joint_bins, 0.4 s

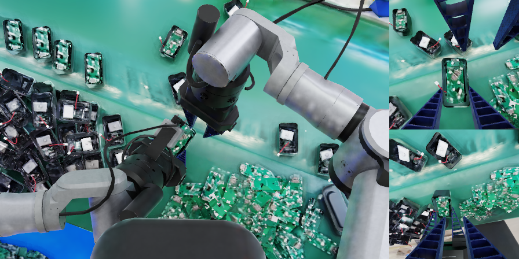R joints -73 -34 60 -76 -87 87 0, 347 -45 146, -20 14 -97, -58 -82 0, 31. L joints -37 40 -71 -120 5 65 32, 322 7 79, 53 -37 -76, -57 -82 0, 42. Camera 137 -38 1142, 21 0 -98, 1 -100 0

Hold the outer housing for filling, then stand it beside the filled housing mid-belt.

129 123 126 122 126 130 129 76 128 128 128 128 128 128 128 0
